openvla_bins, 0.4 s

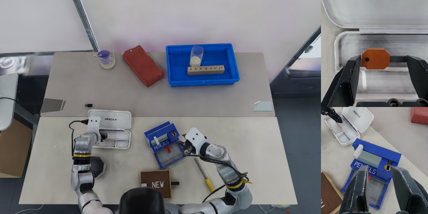R 81 122 853, -66 -23 71, 61 -72 33, 24. L -282 127 1051, 1 0 100, 100 5 -1, 53. Camera 1039, 0 -42 -91

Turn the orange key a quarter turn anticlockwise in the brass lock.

128 128 128 128 128 128 74 166 124 93 198 121 189 129
